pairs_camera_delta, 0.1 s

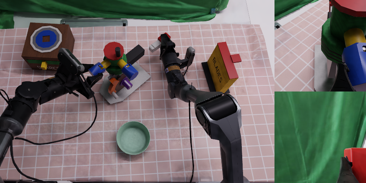R 106 -201 976, -19 -88 44, 2 45 89, 42. L -134 -62 775, 65 -35 68, 67 69 -28, 35. Camera 912, 1 -37 -93

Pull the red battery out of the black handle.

R: position x=-2 y=-12 z=-24 rotation rx=+3.9 ry=-1.5 rz=+0.2 grip=-42 | L: position x=-6 y=+6 z=+0 rotation rx=+0.3 ry=-0.6 rz=+0.9 grip=-35
